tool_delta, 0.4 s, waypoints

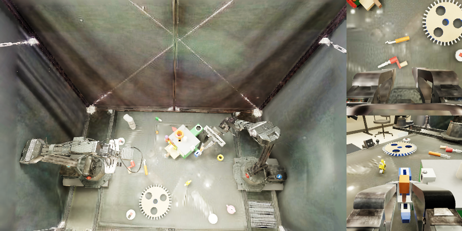R 186 1128 350, -71 26 -65, -67 0 74, 13. L -249 976 231, 29 96 -1, -2 0 -100, 24. Camera 1250, 1 90 44, 100 -1 0

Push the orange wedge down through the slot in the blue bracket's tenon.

R496502499500500500487 L500500500500500500499
